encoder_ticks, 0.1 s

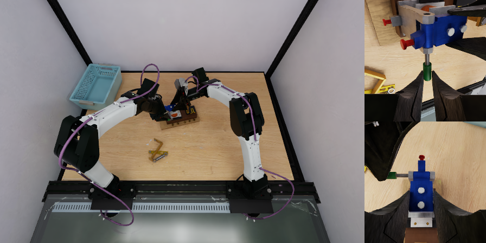R joints 25 131 101 -28 -73 -56, 389 43 130, -25 93 -25, 97 26 0, 34. L joints -27 96 69 -31 12 -50, 324 69 128, 37 -41 -84, 24 -83 51, 11. Camera -119 -3 849, 50 0 -86, 0 -100 0
2333,3539,3200,1725,1223,1410,34,1736,3144,2827,1697,2183,1474,11

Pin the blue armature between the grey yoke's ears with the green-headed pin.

2333,3539,3200,1725,1223,1410,20,1742,3157,2842,1698,2178,1480,0
